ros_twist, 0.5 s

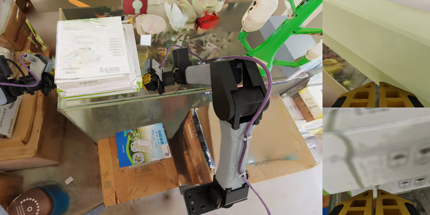R 456 -99 25, 19 92 -35, 97 -22 -5, 0. L 538 199 32, 51 -74 -44, -82 -57 0, 0. Camera 96 -22 615, 37 -20 -91, -23 -97 12

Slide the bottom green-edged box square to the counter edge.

right_twist: {linear: {x: 0.012, y: -0.004, z: 0.001}, angular: {x: -0.03, y: -0.06, z: -0.02}}
right_gripper: {position: 0.000}
left_twist: {linear: {x: 0.009, y: 0.009, z: -0.004}, angular: {x: 0.02, y: 0.01, z: 0.06}}
left_gripper: {position: 0.000}
